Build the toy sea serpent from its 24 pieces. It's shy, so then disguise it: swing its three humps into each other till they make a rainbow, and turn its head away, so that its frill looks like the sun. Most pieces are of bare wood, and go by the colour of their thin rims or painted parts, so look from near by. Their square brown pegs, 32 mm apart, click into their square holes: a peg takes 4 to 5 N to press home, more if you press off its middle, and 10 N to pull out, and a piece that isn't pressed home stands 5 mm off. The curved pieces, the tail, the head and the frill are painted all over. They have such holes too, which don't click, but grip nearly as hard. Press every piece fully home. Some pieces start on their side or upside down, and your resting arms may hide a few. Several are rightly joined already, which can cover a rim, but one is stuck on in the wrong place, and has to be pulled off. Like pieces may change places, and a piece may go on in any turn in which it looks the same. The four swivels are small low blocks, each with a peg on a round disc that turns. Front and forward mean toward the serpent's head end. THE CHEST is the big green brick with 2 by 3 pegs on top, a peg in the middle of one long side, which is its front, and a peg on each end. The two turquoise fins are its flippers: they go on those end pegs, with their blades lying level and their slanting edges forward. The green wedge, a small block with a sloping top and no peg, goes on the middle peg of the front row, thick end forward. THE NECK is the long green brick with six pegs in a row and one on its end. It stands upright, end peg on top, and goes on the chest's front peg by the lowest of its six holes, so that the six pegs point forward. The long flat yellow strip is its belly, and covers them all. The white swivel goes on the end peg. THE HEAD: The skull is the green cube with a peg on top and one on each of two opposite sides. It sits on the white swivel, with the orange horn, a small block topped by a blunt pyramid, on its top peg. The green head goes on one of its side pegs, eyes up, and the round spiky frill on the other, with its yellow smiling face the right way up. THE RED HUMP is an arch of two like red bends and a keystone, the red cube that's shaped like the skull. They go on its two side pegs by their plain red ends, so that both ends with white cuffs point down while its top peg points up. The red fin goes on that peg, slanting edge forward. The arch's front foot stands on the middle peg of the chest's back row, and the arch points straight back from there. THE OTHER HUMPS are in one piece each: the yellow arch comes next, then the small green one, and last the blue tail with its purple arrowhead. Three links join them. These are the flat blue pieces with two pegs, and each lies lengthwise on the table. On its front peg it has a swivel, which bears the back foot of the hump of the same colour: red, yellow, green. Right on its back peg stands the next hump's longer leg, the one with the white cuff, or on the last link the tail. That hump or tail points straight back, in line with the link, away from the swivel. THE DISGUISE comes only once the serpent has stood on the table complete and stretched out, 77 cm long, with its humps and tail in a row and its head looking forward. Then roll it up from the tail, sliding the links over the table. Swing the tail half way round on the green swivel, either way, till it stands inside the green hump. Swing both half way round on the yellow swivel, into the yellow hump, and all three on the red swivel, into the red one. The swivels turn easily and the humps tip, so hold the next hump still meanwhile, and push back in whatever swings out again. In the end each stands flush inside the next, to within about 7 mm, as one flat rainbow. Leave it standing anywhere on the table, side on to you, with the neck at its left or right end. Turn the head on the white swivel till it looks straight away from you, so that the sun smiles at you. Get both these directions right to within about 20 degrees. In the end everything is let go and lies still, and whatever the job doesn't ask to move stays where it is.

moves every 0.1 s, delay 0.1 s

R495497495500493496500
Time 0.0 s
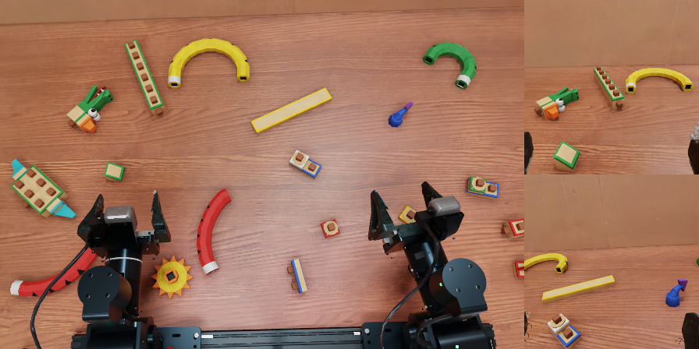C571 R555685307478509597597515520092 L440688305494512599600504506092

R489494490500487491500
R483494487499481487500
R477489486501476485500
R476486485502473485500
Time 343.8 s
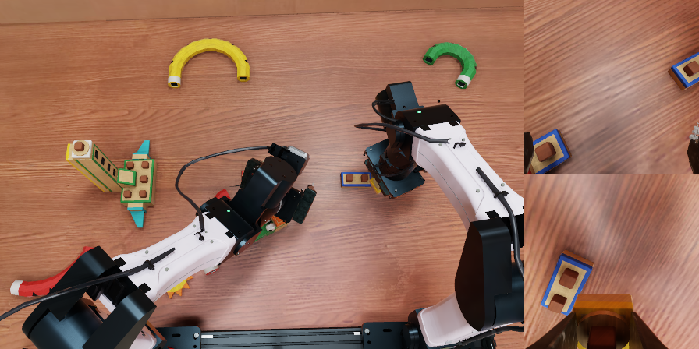C571 R554714319499600500540501408030 L512712321542570557584494446091

R474484527503530502490 L518519493502528500500
R474491526503529501490 L520512495503528498500
R473498525503528501490 L523506497505529497500
R482499519503521501490 L519506496503522498500
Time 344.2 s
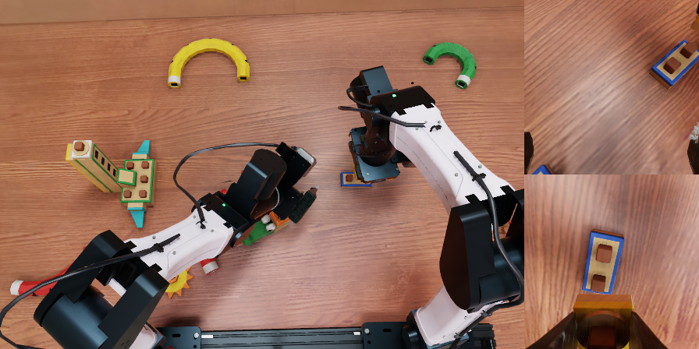C571 R545712325499600500514500401030 L515714322556565551569497428091

R492504512502514500490 L515503494501516498500
R498506508503508500490 L512499495500510498500
R499510506502504500490 L510497498500507497500
R501513500 L509496499500505497500
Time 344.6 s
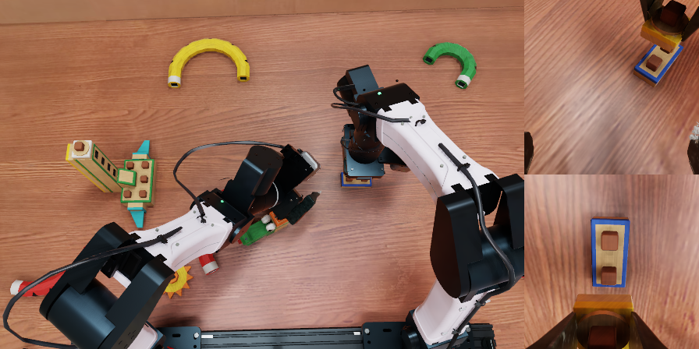C571 R542715327499600500499500400030 L517714322562564545559499420091

R502514497 L508496499499504497500
R501511498499500499490 L508496499499504498500
R501510499 L508495499499504498500
R501510499 L508494499500503497500
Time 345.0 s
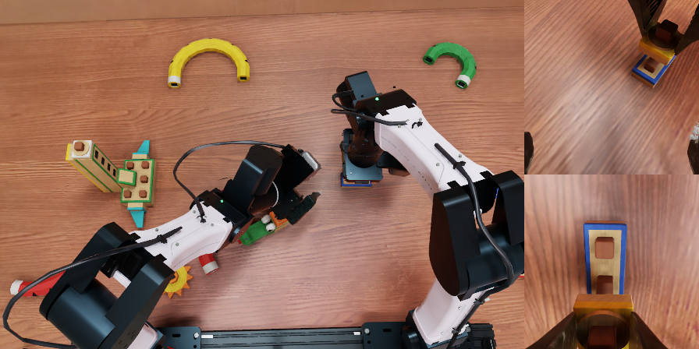C571 R543719326499600499499499400030 L518714321563563545559499419091

R501509499499500499490 L508494499500503497500
R501505500 L508494499500503497500
R500501502501500499490 L508494499499503497500
R500499503 L507494499499503497500
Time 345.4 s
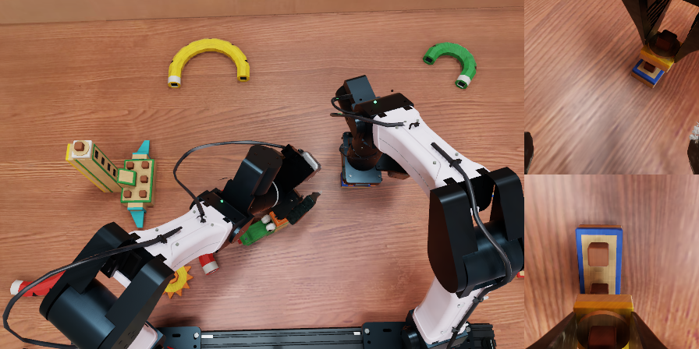C571 R543721325499600498498498400030 L518714322563563545559499419091

R500499503 L508494499500503497500
R500498503 L508494499500503497500
R500498503 L507494499499503497500
R500499503 L507495499499503497500
R501498503 L508494499499503497500
R501498503 L508494499499503497500
R501498502 L507494499499503497500
R501499502 L508494499500503497500
R501498502 L507494499499503497500
R501498502 L507494499499503497500
R501498502 L508494499499503497500
R501498502 L508494499499503497500
R502501503 L508494499500503497500
R503503504 L508494499499503497500
R504505504500501499490 L507495499499503497500
R505507502 L507494499499503497500
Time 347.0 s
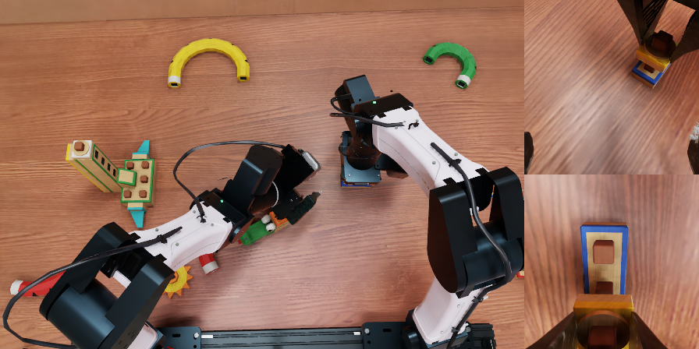C571 R543721326499600500498500400030 L518714322563563545559499419091

R505509502 L507494499499503497500
R504508502 L508495499499503497500
R504506501 L507494499499503497500
R504504500 L507494499499503497500
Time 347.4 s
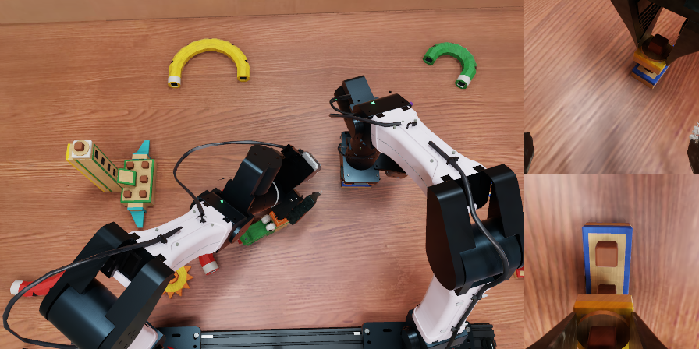C571 R542722326499600499498499400030 L518714322563563545559499419091

R504504500 L508494499499503497500
R505503501 L508494499499503497500
R505503501 L507494499499503497500
R504503501 L507495499499503498500
R504503501 L507495499499503497500
R504503501 L507494499500503497500
R504503501 L507494499500503497500
R504503501 L507495499499503498500
R504503501 L507495499499503498500
R504502501 L507494499500503497500
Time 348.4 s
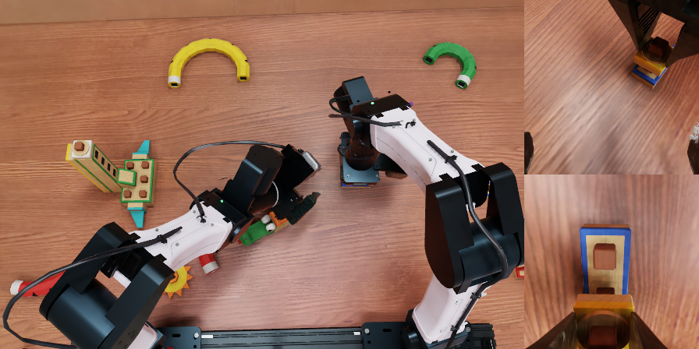C571 R543723326499600499498499400030 L518714322563563545559499419091

R503500501 L507494499500503497500
R503500501 L507495499499503498500
R503500501 L507495499499503498500
R503500501 L508494499500503497500
R503500501 L507494499500503497500
R502500501 L507495499499503498500
L507495499499503498500
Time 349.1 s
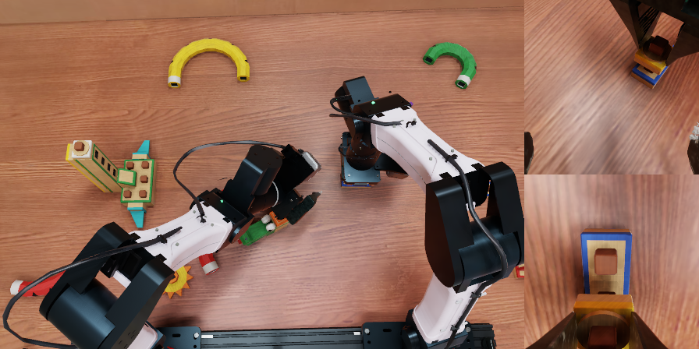C571 R543723326500600499498499400030 L518714322563563545559499419091

L507495499499503497500
L507494499500503497500
R499501500 L507495499499503497500
R497502499500499499490 L507495499499503498500
R497502499 L507495499499503498500
R498501499 L508494499500503497500
L508494499500503497500
R498501499 L507495499499503498500
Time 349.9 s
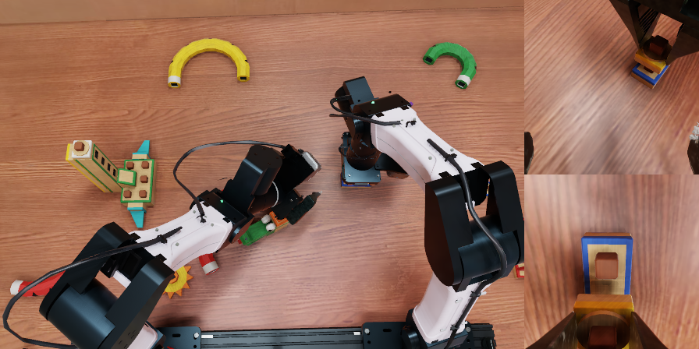C571 R544724326501600499498499400030 L518714322563563545559499419091

R497501499 L507495499499503498500
R498501499 L507494499500503497500
R498501499 L507494499500503497500
R498500499 L507495499499503498500
R497500499 L507495499499503498500
R497500499 L507494499499503497500
R498500499 L508494499500503497500
R498500499 L507495499499503497500
R498500499 L507495499499503498500
R496500498 L507495499499503498500
R495500498499500502490 L508494499500503497500
R496500498 L508494499500503497500
R496500498 L507495499499503498500
R496500498 L507495499499503498500
R495500498 L507494499499503497500
R496500498 L508494499499503497500
R497500498 L507495499499503497500
R497500498 L507494499499503497500
R497500498 L507495499499503498500
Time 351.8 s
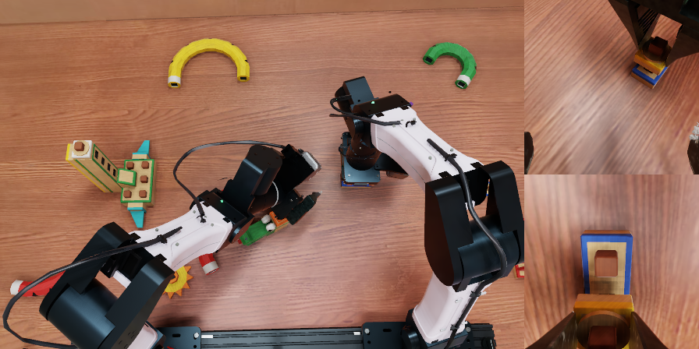C571 R543724326500600499498499400030 L518714322563563545559499419091

R498500498 L507495499499503498500
R498500498 L507494499500503497500
R498500498 L508494499500503497500
R498500498 L507495499499503498500
R498500499 L507495499499503498500
R498500499 L507495499499503497500
R498500499 L508494499500503497500
L507495499499503498500
L507495499499503498500
L507494499500503497500
L508494499500503497500
L507495499499503498500
R499501500 L507495499499503498500
R500502501 L507494499499503497500
R500502500 L507494499500503497500
R500503500 L507495499499503497500
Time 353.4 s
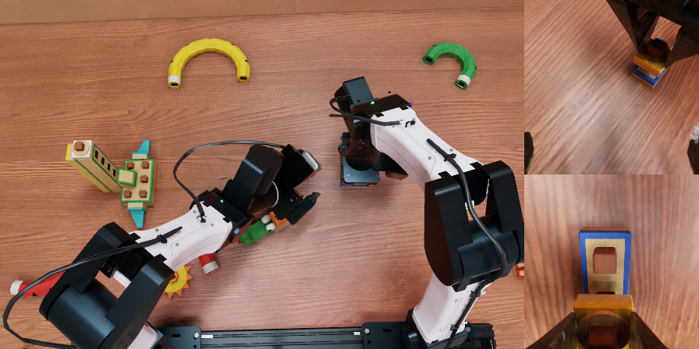C571 R543724326499600498498498400030 L518714322563563545559499419091

R501504500499500500490 L507495499499503498500
R501505499 L507495499499503498500
R501505499498500499490 L508494499500503497500
R501505499 L508494499500503497500
R500503500 L507495499499503498500
